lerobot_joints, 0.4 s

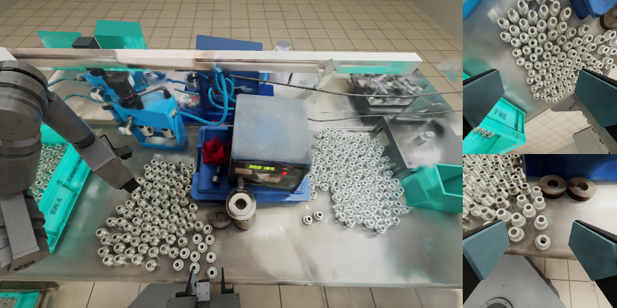R joints 118 -109 13 65 -4 -54 -140, 371 85 74, 49 49 -72, 71 -70 1, 67. L joints -121 -89 106 -110 -16 138 -25, 388 401 192, 0 -3 -100, -1 -100 3, 82. Camera 416 55 642, 40 35 -85, 67 -74 1
{"right_j1.pos": 118.4, "right_j2.pos": -109.4, "right_j3.pos": 13.1, "right_j4.pos": 65.2, "right_j5.pos": -3.7, "right_j6.pos": -54.3, "right_j7.pos": -140.1, "right_grip.pos": 82, "left_j1.pos": -120.9, "left_j2.pos": -89.3, "left_j3.pos": 106.0, "left_j4.pos": -109.6, "left_j5.pos": -15.7, "left_j6.pos": 138.1, "left_j7.pos": -24.7, "left_grip.pos": 100}

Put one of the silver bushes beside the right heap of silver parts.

{"right_j1.pos": 121.4, "right_j2.pos": -108.9, "right_j3.pos": 8.6, "right_j4.pos": 60.0, "right_j5.pos": -1.2, "right_j6.pos": -49.7, "right_j7.pos": -135.1, "right_grip.pos": 49, "left_j1.pos": -120.9, "left_j2.pos": -89.3, "left_j3.pos": 106.0, "left_j4.pos": -109.6, "left_j5.pos": -15.7, "left_j6.pos": 138.1, "left_j7.pos": -24.7, "left_grip.pos": 100}
